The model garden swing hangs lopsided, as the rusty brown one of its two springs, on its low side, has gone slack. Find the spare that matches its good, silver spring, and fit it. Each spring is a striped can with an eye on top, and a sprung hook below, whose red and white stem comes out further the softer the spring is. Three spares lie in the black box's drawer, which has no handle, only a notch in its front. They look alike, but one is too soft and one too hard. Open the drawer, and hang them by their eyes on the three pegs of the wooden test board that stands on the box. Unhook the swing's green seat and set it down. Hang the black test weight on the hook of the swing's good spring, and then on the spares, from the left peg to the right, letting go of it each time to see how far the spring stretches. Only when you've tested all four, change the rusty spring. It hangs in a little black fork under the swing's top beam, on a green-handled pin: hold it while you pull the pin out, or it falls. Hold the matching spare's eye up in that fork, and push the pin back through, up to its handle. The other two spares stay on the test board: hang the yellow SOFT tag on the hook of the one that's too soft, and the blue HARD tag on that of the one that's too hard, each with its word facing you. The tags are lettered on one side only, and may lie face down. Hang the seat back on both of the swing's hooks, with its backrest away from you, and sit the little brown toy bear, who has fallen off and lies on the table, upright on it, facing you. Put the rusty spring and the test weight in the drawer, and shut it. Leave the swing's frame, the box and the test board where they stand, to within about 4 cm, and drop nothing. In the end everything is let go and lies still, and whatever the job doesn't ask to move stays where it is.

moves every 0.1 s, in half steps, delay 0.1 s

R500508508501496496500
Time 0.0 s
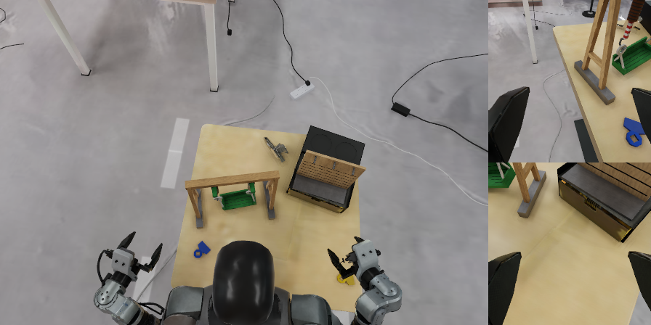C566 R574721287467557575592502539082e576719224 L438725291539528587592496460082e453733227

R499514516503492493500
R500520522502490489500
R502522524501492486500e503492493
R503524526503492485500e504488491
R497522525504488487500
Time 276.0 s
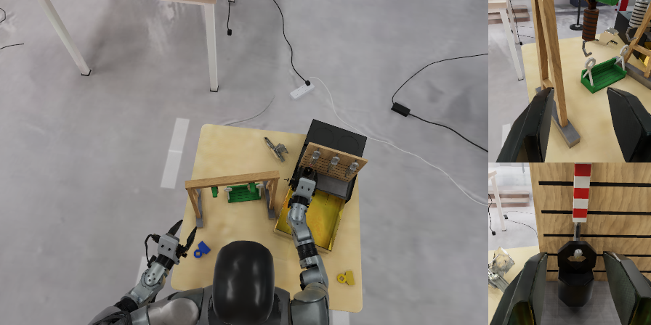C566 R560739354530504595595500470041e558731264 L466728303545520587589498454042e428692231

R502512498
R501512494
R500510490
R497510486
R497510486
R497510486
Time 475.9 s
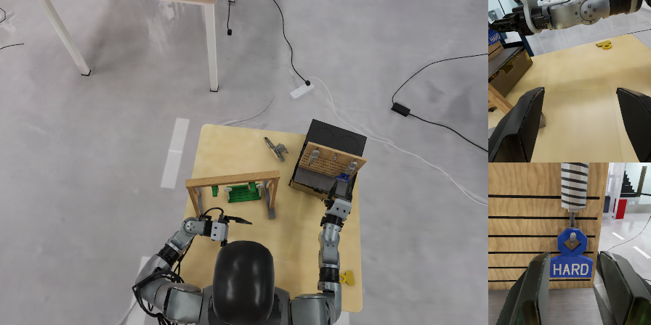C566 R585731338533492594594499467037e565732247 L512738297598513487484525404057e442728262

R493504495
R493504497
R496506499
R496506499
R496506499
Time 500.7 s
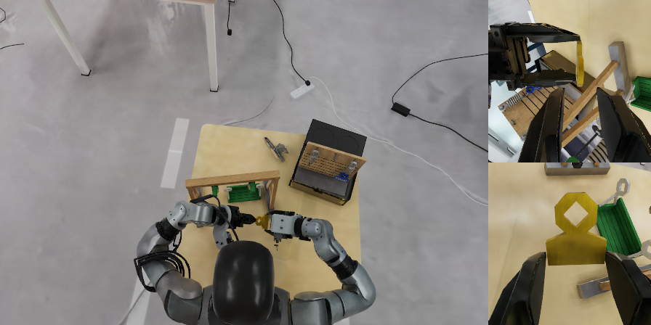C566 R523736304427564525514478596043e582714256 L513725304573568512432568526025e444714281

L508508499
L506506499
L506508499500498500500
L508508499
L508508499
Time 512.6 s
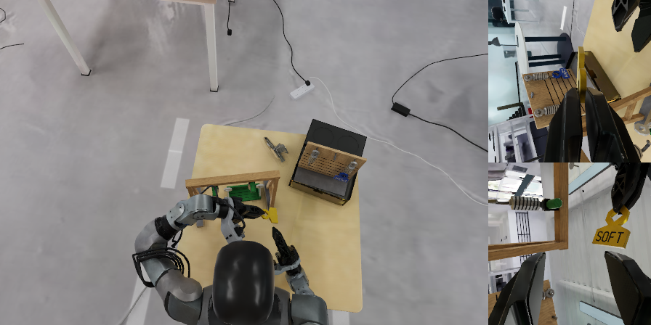C566 R529728299456453576506414450044e553731220 L520705304587548505453587484004e444709283

R489494496 L510522500469484473497
R489494496 L510522498469484475497
R491494494 L506512501479490484497
R491494494 L506510501481490485497
R489494496 L506514499478490482497
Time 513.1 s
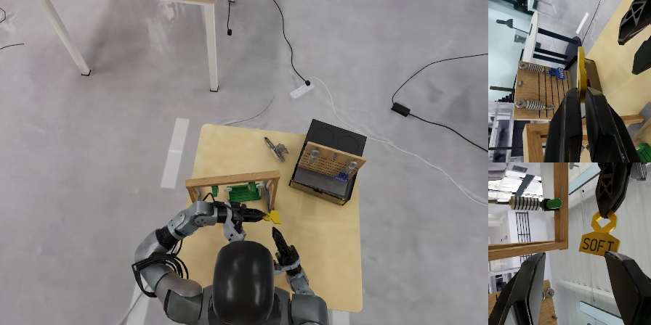C566 R529728299456453576506414450044e553731220 L521711304594535506471586459005e442717277

R489494496501498506500 L506516499479490484497
R489494496 L506514499481492483497
R489494494 L507512497481492485497
R489494494 L507516497479494486497
R489494496 L506514497484494489497
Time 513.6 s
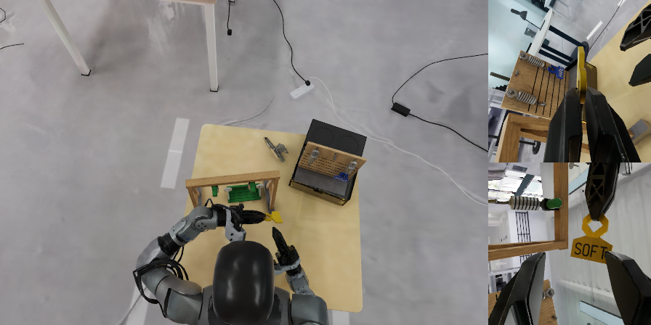C566 R529728299456453577506414450044e553731220 L522714304597524508485581444005e443722273

R489494496 L506512497486496488497
R489494496 L504514499486494490497
R489494494 L504514497486496490497
R489494494 L504512497486496490497
R491494496 L506512497486496490497
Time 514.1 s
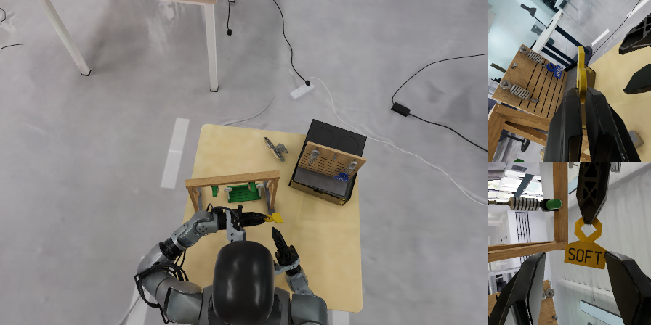C566 R529728299457452576506414450044e553731220 L523717304598517511494575435005e443725270

R493496497 L506510497488498492497
R493496497 L506512497486496492497
R493496497 L506512497484496491497
R493496497 L505512495484494489497
R493496497 L505512495484494489497
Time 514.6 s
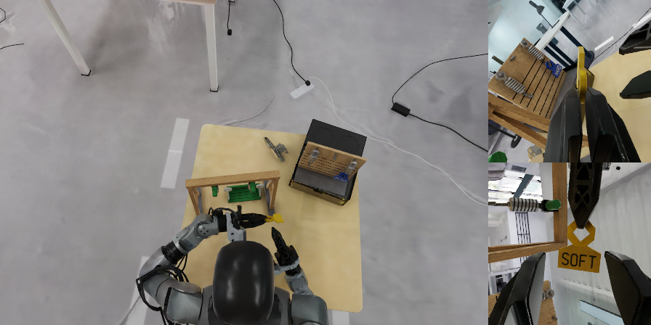C566 R529727299457452576507414450044e553731219 L523719304598512513501569427005e444728267

R493496497 L503512495484496491497
R495496497 L505508495479494488497
R498498498 L507508497474492482497
L507504495477494484497
L507498493484496489497
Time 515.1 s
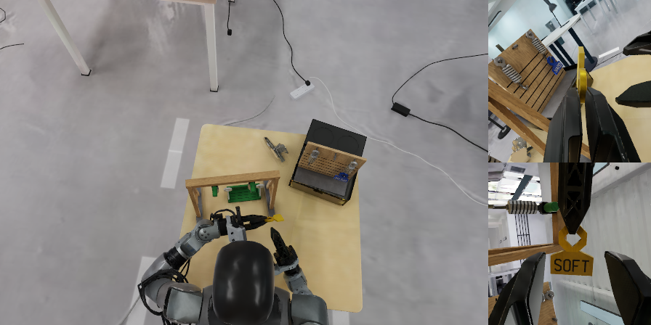C566 R528727299457452576508414450044e553731219 L524721305598504518512557418005e445730264

L505500493491498496497
L506498491
L505500493
L505500493
L505500493
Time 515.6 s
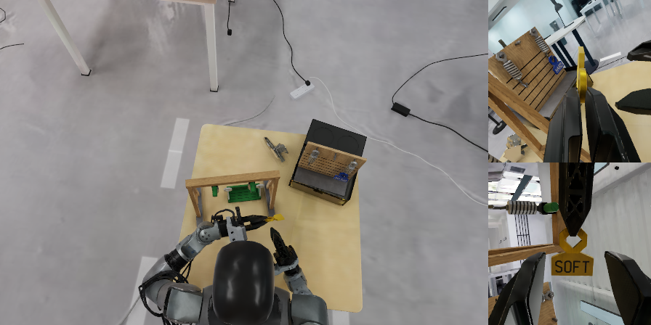C566 R528727299457451576508414449044e553731219 L524720305598503520516552416005e446731263

L505500493
L505500493
L505500493
L503500493
L503500495
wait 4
R498496502
R497492507500502502500
R494486513499504504500
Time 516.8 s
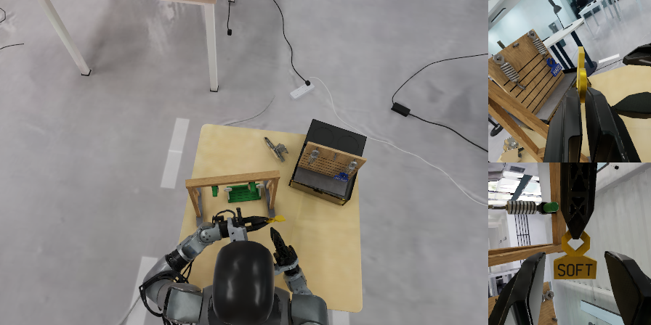C566 R528727299457451576508414450044e553731220 L525720304598502519515552416005e446731262

R494482520499504506500
R492482520e507506513
R492484520e511506516
R491488516
R493488516
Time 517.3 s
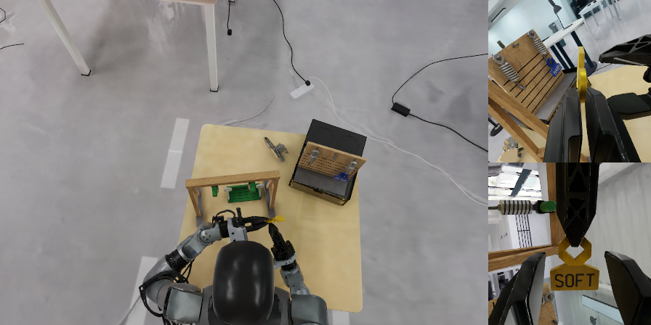C566 R526724303460451577509414450044e553732221 L525720304598502519515551416005e446731262

R494490511
R495492507
R497496505500500500460
R496496503502500500460
R498496500502500500471
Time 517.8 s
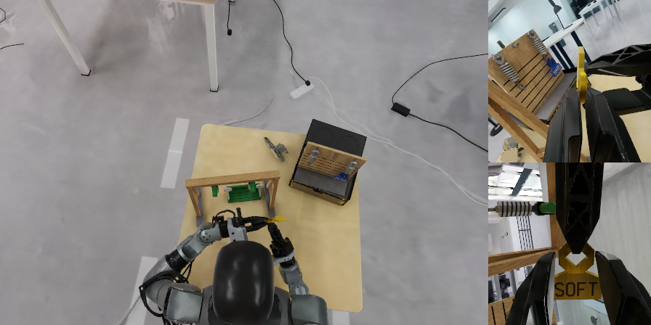C566 R525723305460451578509414450028e552733223 L525720304598502519515551416005e446731262

R498496500502500500473e509500504
R498496500502500500473
R498496500502500500473
R498496500
R498498500
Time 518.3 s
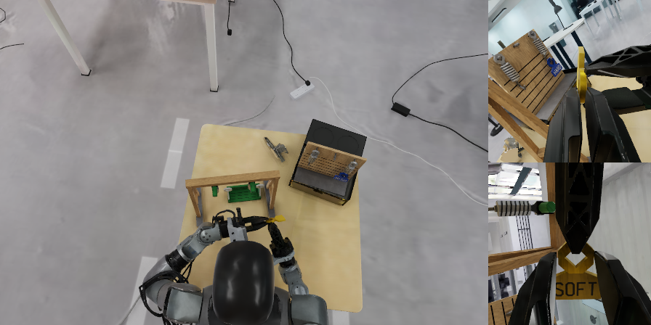C566 R525723305461451578509414450027e553732223 L525720304598502519516551416005e446731262

R498498500
R498496500
R498496500
R498496500
R498496500
R498496500
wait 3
L500500500500500500516
L500500498500500500516
L500500500500500500511
R500504500
R500504500
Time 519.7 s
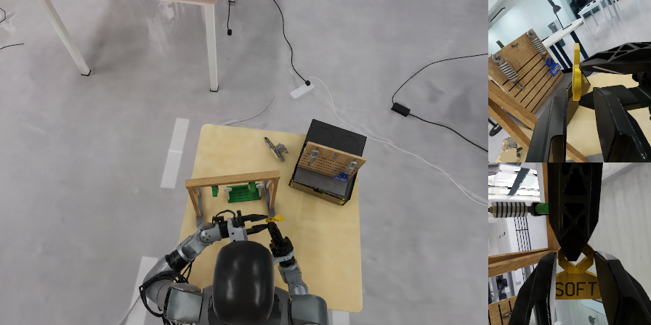C566 R525722305461450577509414449027e553733223 L525721304598502519515551415019e446731262

R500504500
R500504500 L492498500
R500504500 L484498499
R500504500 L479498498
R500504500 L481492495
L483492495
L485492497
L485494497
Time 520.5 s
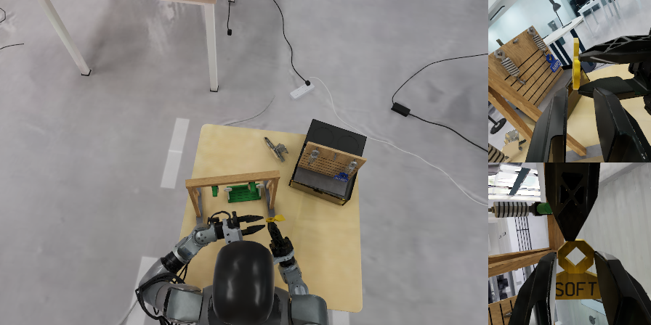C566 R525722305461450577509414449027e553733223 L521721303598503519515551416019e444730260

L485494497
L487494496
L487494498
L487494498
L487494498
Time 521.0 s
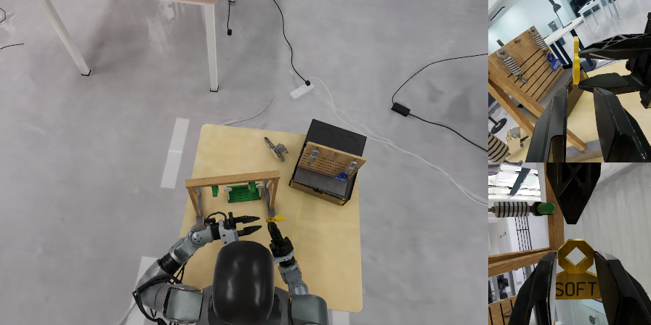C566 R525722305461450577509414450027e553733223 L518721302598503519515552416019e442729258

L487496498
L487496498
L487496498
L487496498
L486496499
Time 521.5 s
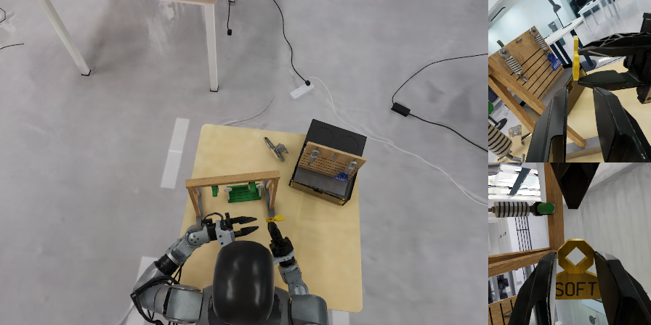C566 R525722305461450577509414450027e553733223 L516721302598503519515552416019e441729257

L490496500
L494496501
L496498503
L496498501
L496498501
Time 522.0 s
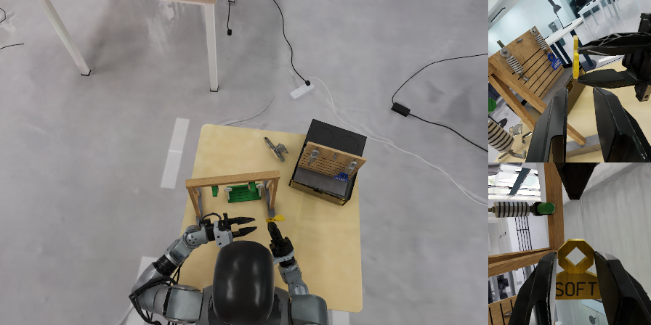C566 R525722305461450577509414450027e553733223 L515721302598502519515552416019e440728256

L496498503
L496498503
L496498503
L496498503
L496498503
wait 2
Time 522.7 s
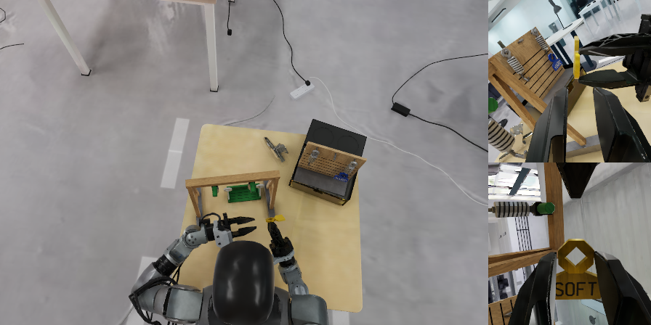C566 R525722305461450577509414450027e553733223 L515721302598502519515552416019e440728256

hold
hold
R503500506497498505490
R508502511496498509490
R516504519495496517490
R523504526494496522490
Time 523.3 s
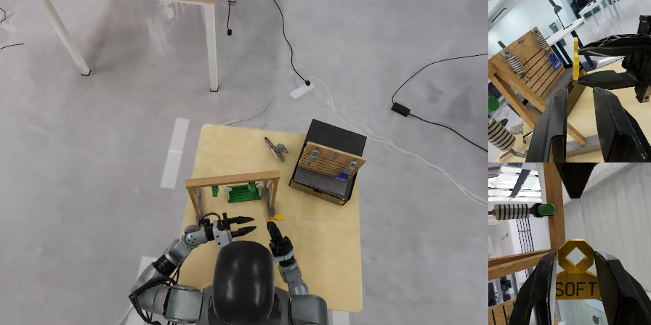C566 R525722306461450577513414451027e553733224 L515721302598502519515552416019e440728256

R523504526492496524490
R525504524492498524490
R525506526491498526490
R526506528491498526490
R521504523492498522490
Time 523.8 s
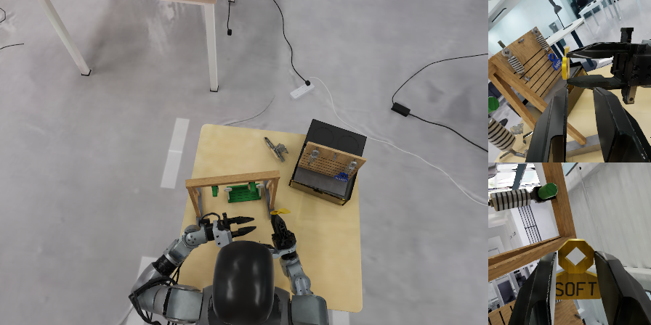C566 R529723311468448579529415456027e554734229 L515721302598502519515552416019e440728256

R523504522494500522490
R523502526492500524490
R526504530491500528490
R521502523494500522490
R521504523494500522490
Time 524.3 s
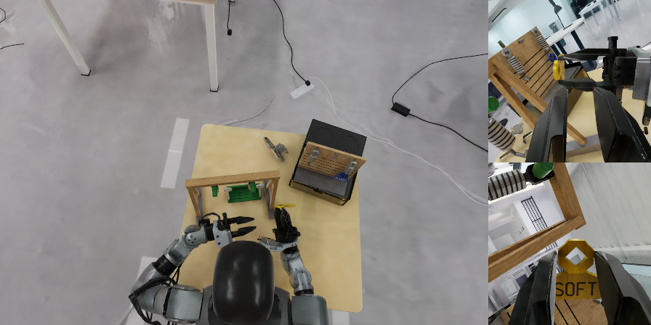C566 R533724316476448582543419461027e554736233 L515721302598502519515552416019e440728256

R523504524494500523490
R526504530493500528490
R521502523494500522490
R521502523494500522490
R523502524495500525490
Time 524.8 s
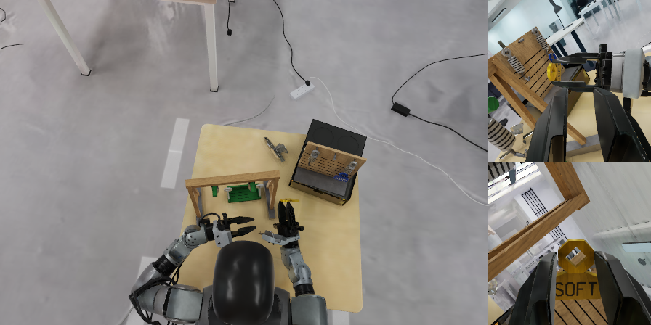C566 R537725321484449584556425465027e554736237 L515721302598502519515552416019e440728256

R526502530493502528490
R521502523496502521490
R521500523496502521490
R521502525495500525490
R526502528495500527490
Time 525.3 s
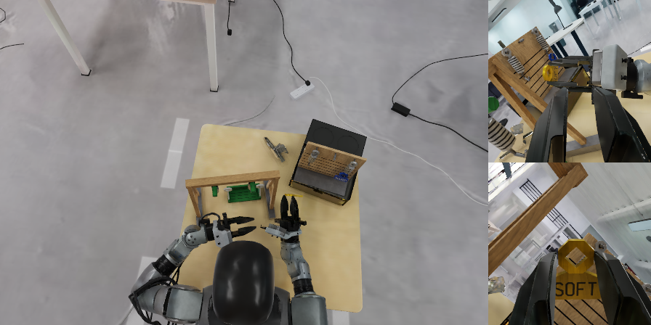C566 R540726326493450587568434468027e553737240 L515721302598502519515552416019e440728256

R520500521496500521490
R521500523496502521490
R521500525497502525490
R524500530495502529490
R518500521496500521490
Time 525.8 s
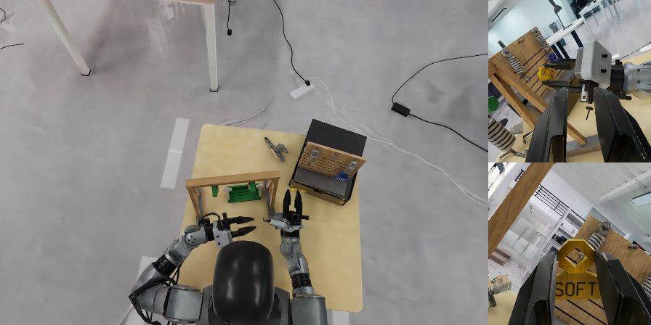C566 R544727331502454589578446470027e551737244 L515721302598502519515552416019e440728256

R519500523496502521490
R519500525496502523490
R524502530497502529490
R521502523498502521490
R518500521498500521490
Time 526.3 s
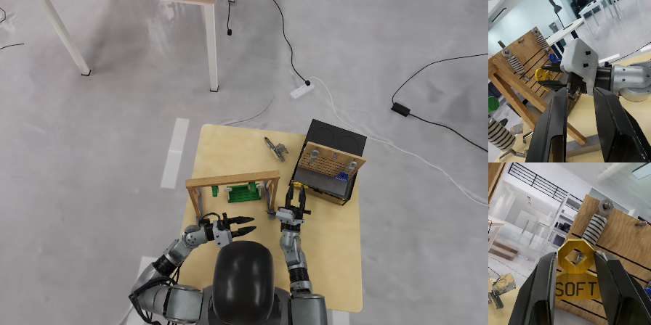C566 R548728335511458590586459470027e549738248 L515721302598502519515552416019e440728256

R519498523498500523490
R519498527497502525490
R517500523498502523490
R516500521498502521490
R516498519497502519490
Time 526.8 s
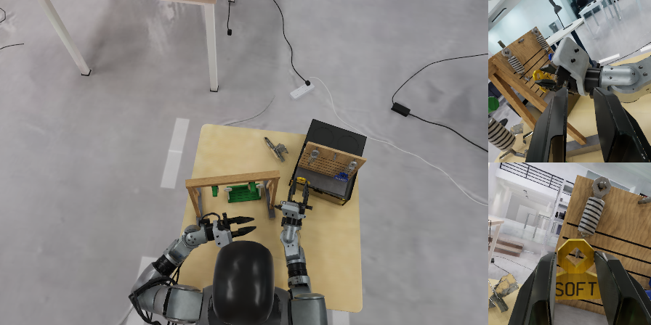C566 R551729340518463591591472471027e548737251 L515721302598502519515552416019e440728256

R514496520499502518490
R512496520499500516490
R510496519501500514490
R509496515500500512490
R506496511500500508490
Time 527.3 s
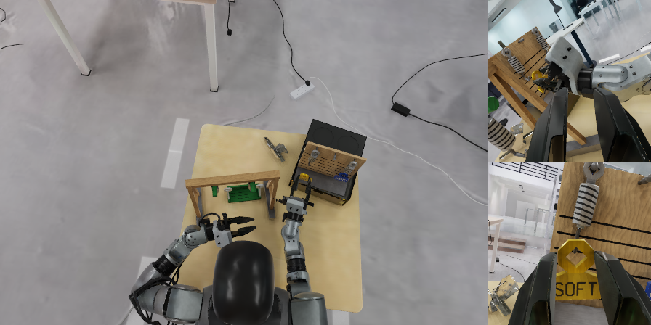C566 R554729343523468592594482470027e547737254 L515721302598502519515552416019e440728256

R506494511500500508490
R505492513502500510490
R505490513502500510490
R505492513502500510490
R504492511501500508490
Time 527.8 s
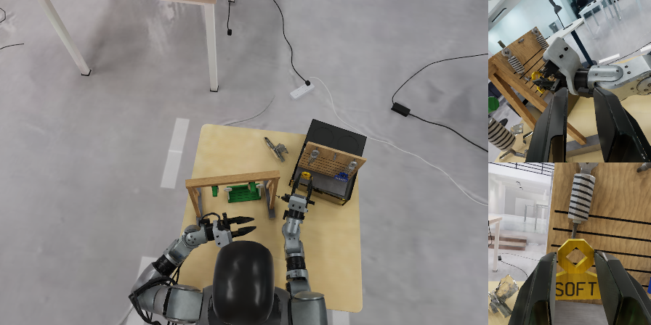C566 R556730345526471592594488469027e547737255 L515721302598502519515552416019e440728256

R502492512501500508490
R502494512501500508490
R502492512501500508490
R502492512501500508490
R502492512501500506490
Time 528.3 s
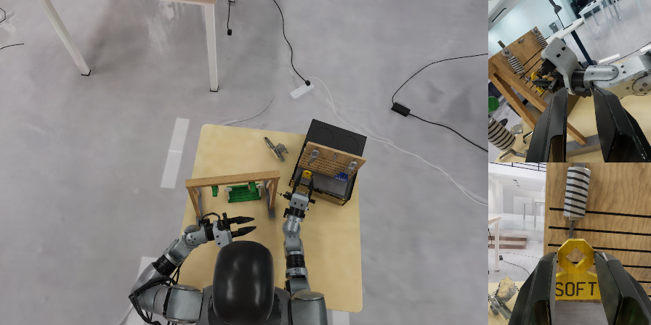C566 R557730346529473592595493468027e546736257 L515721302598502519515552416019e440728256

R502490512503500507490
R502492512501498508490
R502490512501498508490
R502490512501500508490
R500486510505500505490
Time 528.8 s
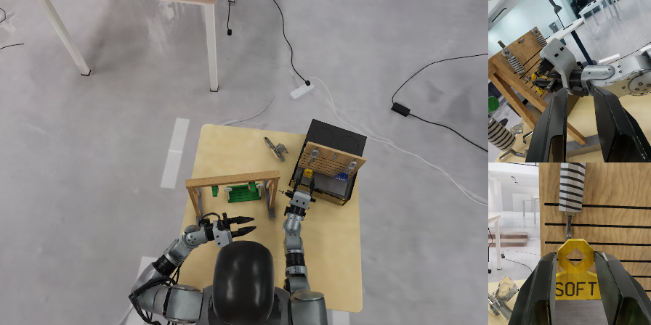C566 R558731347530476592595497468027e546736258 L515721302598502519515552416019e440728256

R497486507
R497488505
R497486505
R497486505
R497486505
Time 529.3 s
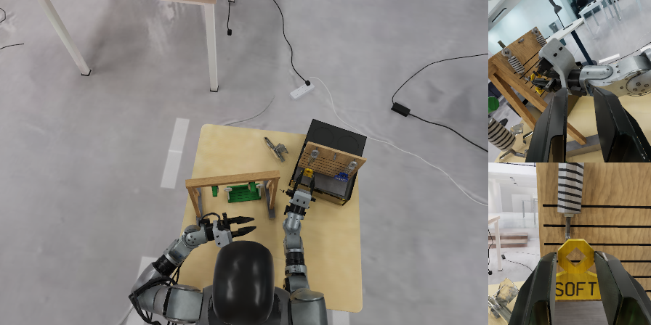C566 R558731348531476592595499468027e546736258 L515721302598502519515552416019e440728256

R499490504
R499490504
R499490504
R499490504
R497490505
R498494502
R498494502
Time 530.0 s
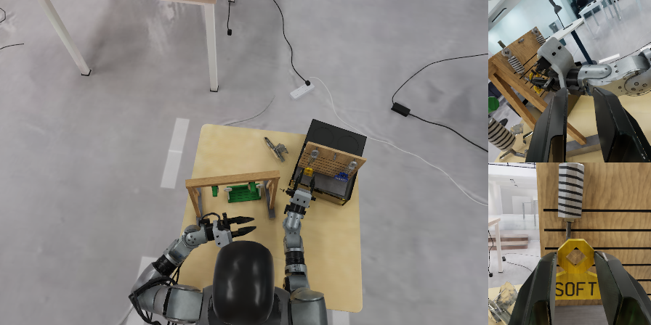C566 R558730348531475592595499468027e546736259 L515721302598502519515552416019e440728256

R498494502
R498494502
R498494502
R498494502
R498496500
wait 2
R500498502494500501490
R498498502490500502490
R498500502479500506490
R497502505472500511490
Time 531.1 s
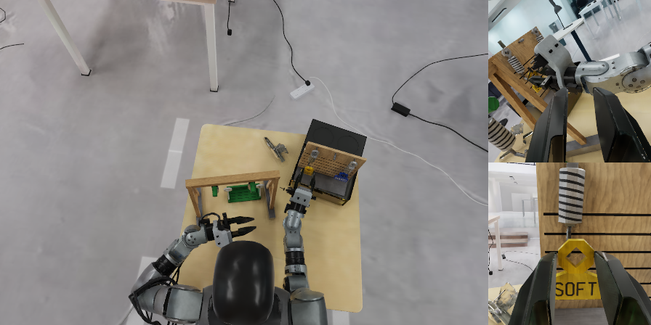C566 R558729349531478592595499468027e545736259 L515721302598502519515552416019e440728256

R497500507466500513490
R498502509464498513490
R498502511471498509490
R502504510477500508490
R502508512487500505490
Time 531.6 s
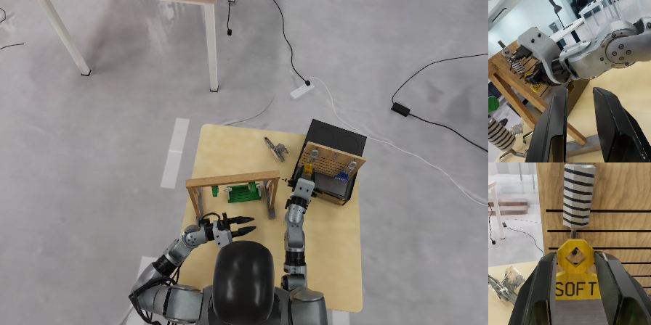C566 R558729351532501595595500468027e544735260 L515721302598502519515552416019e440728256

R504506511494500503490
R504506511
R504506509
R504502509
R504502509
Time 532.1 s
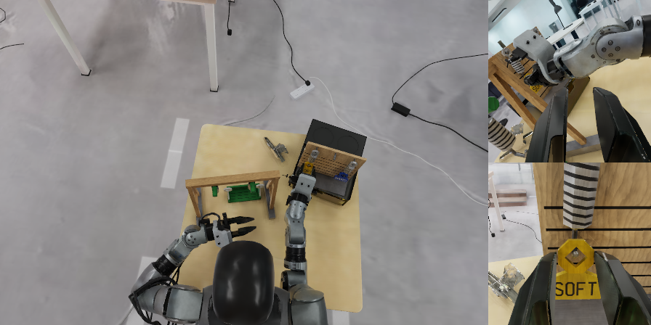C566 R558730353532506595595500468027e544734262 L515721302598502519515552416019e440728256

R504502509
R501504508
R501504508
R501504508
R503504507
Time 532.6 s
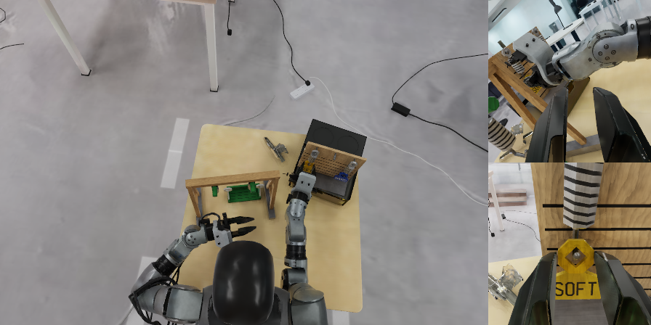C566 R559731354532506595595500468027e544734264 L515721302598502519515552416019e440728256

R503502506
R501502506
R501506504
R503508504
R503508504
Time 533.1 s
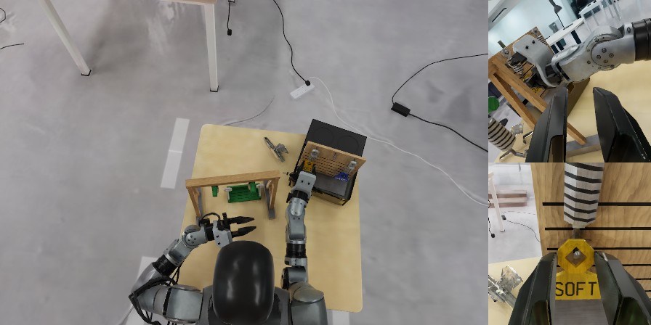C566 R559731355532505595595501468027e545734264 L515721302598502519515552416019e440728256

R502508502
R500506502
hold
hold
hold
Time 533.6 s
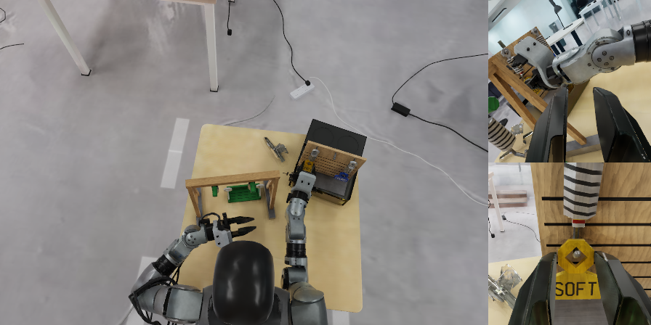C566 R559732356532505595595501468027e545734264 L515721302598502519515552416019e440728256

hold
R502500498
R501498496
R500494492
R500490490500502498490
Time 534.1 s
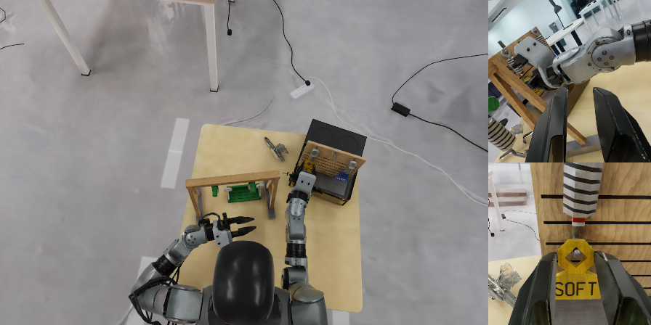C566 R559732355532506595595500468027e545734264 L515721302598502519515552416019e440728256

R497486486
R495486485
R493486483
R493486483
R493488485
